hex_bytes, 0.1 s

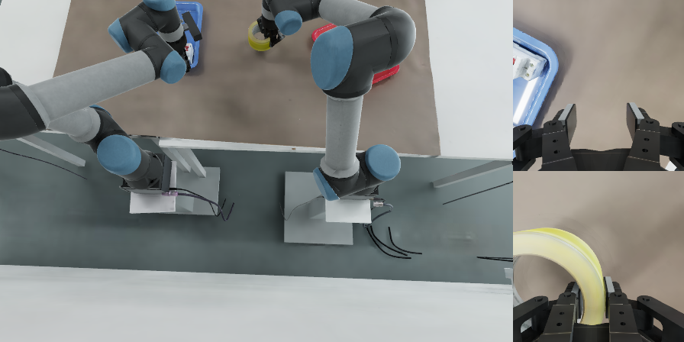R 67 1016 796, 0 100 0, 71 0 -71, 18. L -249 907 619, 0 100 0, 46 0 -89, 45. Camera 1098, 1 97 24, 100 -1 0

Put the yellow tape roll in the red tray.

8708847C0800800800FF580080080080080080076A
